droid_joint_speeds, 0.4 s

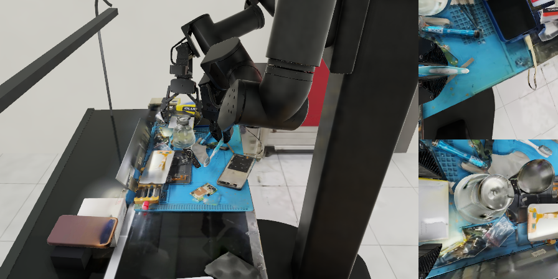R joints 3 -41 30 -101 22 20 58, 297 -179 28, 3 44 -90, 100 -3 2, 89. L joints -14 17 -79 -106 -44 56 -62, 150 -94 41, -11 -32 -94, -95 32 0, 13. Camera 117 812 611, 7 -84 -54, -100 -9 0

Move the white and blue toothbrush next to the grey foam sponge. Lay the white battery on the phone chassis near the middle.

[0.03, -0.04, -0.04, -0.13, -0.01, 0.08, 0.05, 0.29, -0.05, 0.02, -0.05, -0.10, -0.02, 0.10, -0.06, 1.00]
